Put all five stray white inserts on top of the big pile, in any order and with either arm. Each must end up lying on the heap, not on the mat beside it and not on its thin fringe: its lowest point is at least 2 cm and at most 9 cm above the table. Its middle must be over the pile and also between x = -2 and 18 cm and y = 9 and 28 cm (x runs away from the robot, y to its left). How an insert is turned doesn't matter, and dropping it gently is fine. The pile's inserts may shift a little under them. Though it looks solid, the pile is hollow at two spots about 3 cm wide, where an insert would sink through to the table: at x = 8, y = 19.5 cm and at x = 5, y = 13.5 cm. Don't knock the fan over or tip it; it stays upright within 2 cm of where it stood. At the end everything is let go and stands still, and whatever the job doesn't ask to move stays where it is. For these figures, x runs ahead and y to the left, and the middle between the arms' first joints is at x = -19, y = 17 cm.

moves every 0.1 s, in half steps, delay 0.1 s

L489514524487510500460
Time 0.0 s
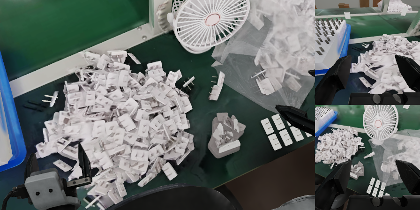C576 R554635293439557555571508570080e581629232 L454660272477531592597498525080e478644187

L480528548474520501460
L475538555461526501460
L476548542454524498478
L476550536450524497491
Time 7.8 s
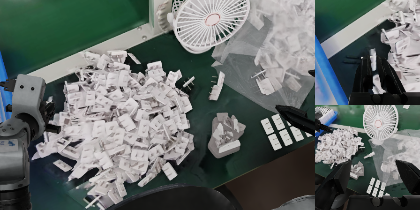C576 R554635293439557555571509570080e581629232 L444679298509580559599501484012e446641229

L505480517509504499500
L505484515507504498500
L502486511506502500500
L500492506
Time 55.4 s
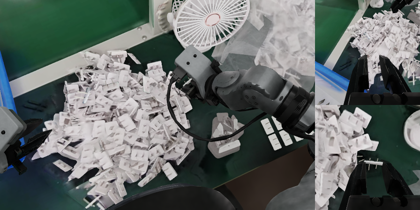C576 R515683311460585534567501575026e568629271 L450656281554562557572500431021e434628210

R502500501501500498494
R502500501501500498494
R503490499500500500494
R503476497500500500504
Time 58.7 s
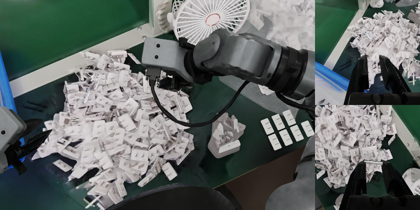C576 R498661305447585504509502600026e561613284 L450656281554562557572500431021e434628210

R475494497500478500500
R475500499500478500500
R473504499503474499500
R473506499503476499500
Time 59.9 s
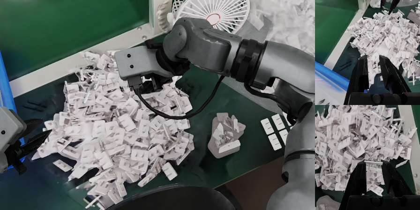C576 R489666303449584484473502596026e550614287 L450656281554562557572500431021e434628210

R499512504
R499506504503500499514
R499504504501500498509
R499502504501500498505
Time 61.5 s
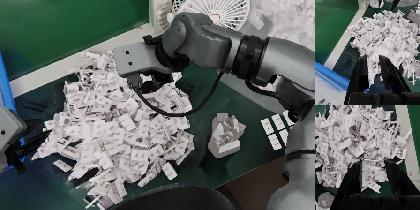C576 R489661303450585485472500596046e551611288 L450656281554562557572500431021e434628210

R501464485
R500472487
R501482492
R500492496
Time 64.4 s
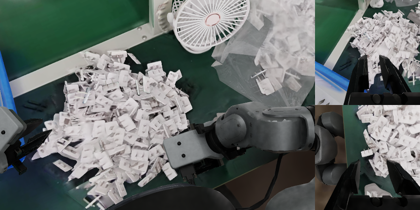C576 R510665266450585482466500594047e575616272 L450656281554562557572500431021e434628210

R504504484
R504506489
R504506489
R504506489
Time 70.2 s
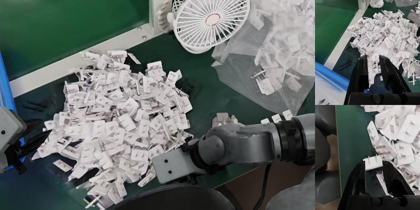C576 R505683262450585481465501594028e570626272 L450656281554562557572500431021e434628210

R506478502500500500504
R506468502
R504464501
R502470501
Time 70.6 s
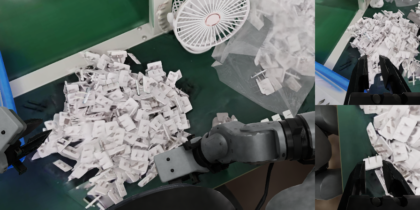C576 R506678263450585481465500594028e571624272 L450656281554562557572500431021e434628210

R503482499
R501492498
hold
hold
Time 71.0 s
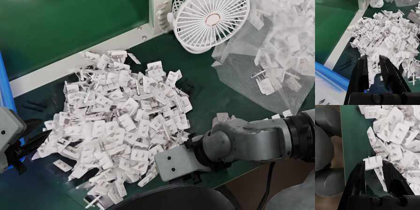C576 R506676263450585481465501594028e571623273 L450656281554562557572500431021e434628210

hold
hold
R497490503
R493480506
R485476507
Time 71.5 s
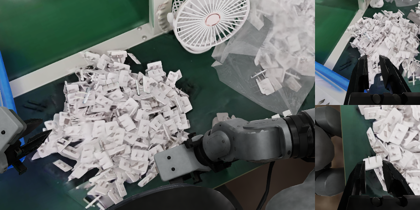C576 R505675264450585481465500594028e570623273 L450656281554562557572500431021e434628210

R478480507
R474482507
R477484511
R483488511
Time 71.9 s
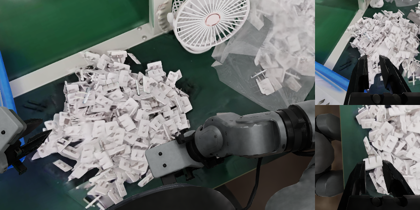C576 R501671265450584481465500593028e566624276 L450656281554562557572500431021e434628210

R483492513
R478492513
R472492513
R471492515
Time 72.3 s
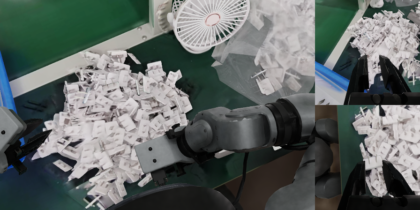C576 R497669266450584481464500593028e562625279 L450656281554562557572500431021e434628210

R471492515e467496520
R470492517
R472494513
R478496509
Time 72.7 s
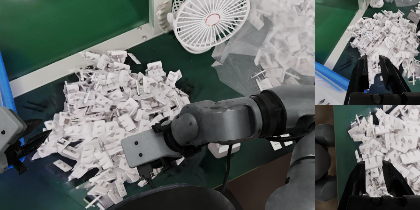C576 R491667268450584480464501593028e556624281 L450656281554562557572500431021e434628210

R478498513
R473498516
R468498518
R468500516
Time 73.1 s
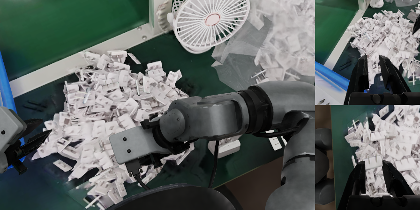C576 R487667269450584480464501593028e551625283 L450656281554562557572500431021e434628210

R468500518
R475500516
R477504515
R477508515
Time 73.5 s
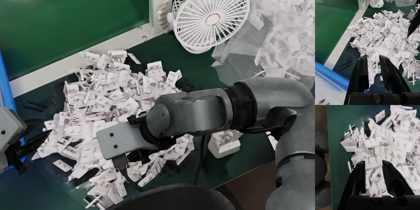C576 R483667271451585480465502594028e547625284 L450656281554562557572500431021e434628210

R476506513
R485508512
R488506508
R491504507501502503514
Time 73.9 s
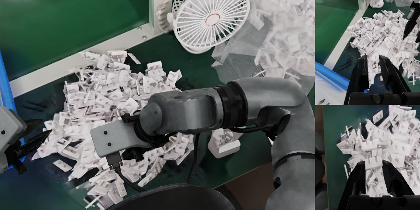C576 R481669272451585480465502594028e545625284 L450656281554562557572500431021e434628210

R493500506501502503509
R495498507501502503505
R496498505
R495498507
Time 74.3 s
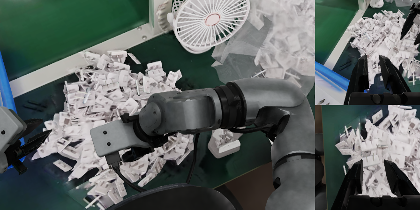C576 R480669272451585480465503594037e545625284 L450656281554562557572500431021e434628210

R495496507
R496496505
R496496505
R497486503
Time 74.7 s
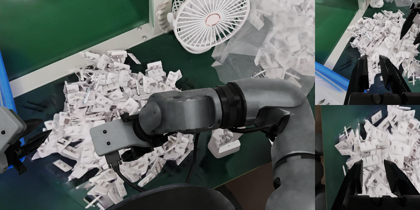C576 R480669272450585480466502594037e545625284 L450656281554562557572500431021e434628210

R499476502
R501466498
R502474494
R501474496e494480511
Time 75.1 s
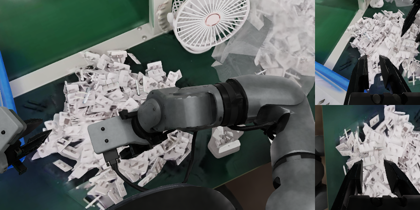C576 R480665273450584481466501594037e544623285 L450656281554562557572500431021e434628210

R501472498e493476512
R501466496
R502478494
R501488496
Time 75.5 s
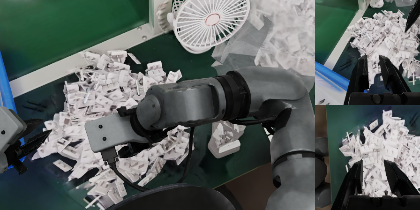C576 R480660273450585481466501594037e543620286 L450656281554562557572500431021e434628210

R501496498
hold
hold
hold
R502498501497500501500e504500500
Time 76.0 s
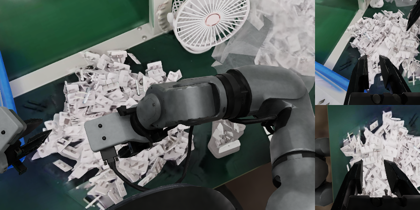C576 R480660273450585481466501594037e544620286 L450656281554562557572500431021e434628210

R506496507493506508500e523508496
R515492518486514516500e550516486
R525488531483522524500e575520476
R536482541485524529500e589516467
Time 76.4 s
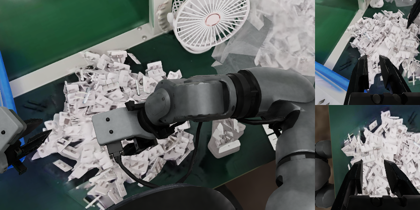C576 R483659275444580478473507596037e551622284 L450656281554562557572500431021e434628210

R549478546492522529500e597510457
R563476544499518525500e598500449
R571476539508512520500e591488444
R572478529512506513500e580478446
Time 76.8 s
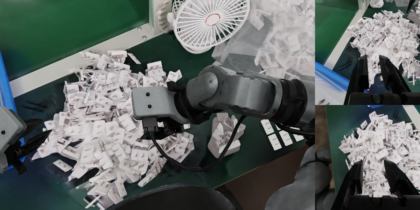C576 R495658282432571484486510599037e567622276 L450656281554562557572500431021e434628210

R567480516514498507500e564472453
R553484507514494503500e547472464
R533488502510494502500e528480476
R515492499506496500500e513490488
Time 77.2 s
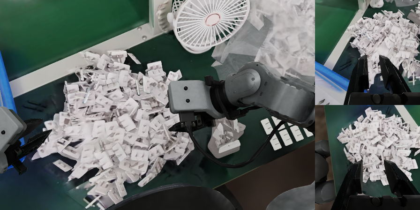C576 R505655285430570488486503599037e576619269 L450656281554562557572500431021e434628210

R504498500
R504502500
R504504500
R505504498
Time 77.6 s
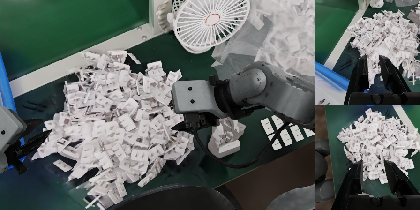C576 R505655285430570488485501599037e577618268 L450656281554562557572500431021e434628210

R505504498
R504504500
R504504500
hold
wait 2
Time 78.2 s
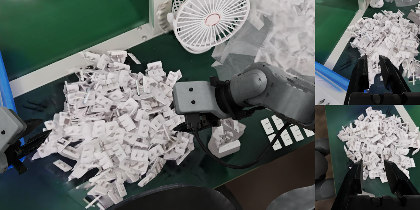C576 R506655284430571488485502599037e578618268 L450656281554562557572500431021e434628210

hold
hold
hold
hold
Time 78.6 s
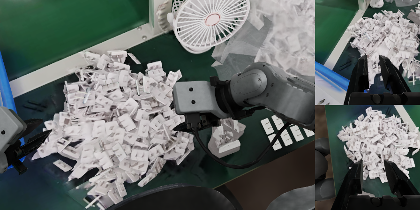C576 R506655285430570488485502599037e578618268 L450656281554562557572500431021e434628210

hold
hold
hold
hold
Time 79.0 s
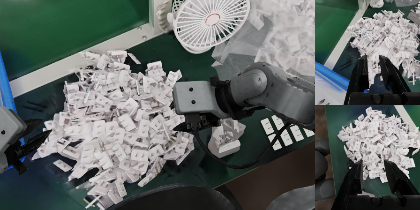C576 R506655285430570488485502599037e578618268 L450656281554562557572500431021e434628210

hold
hold
hold
hold
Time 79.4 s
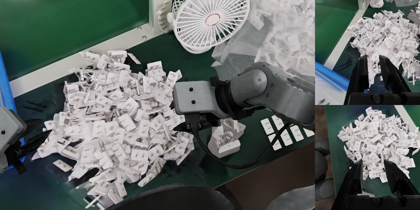C576 R506655285430570488485502599037e578618268 L450656281554562557572500431021e434628210

done
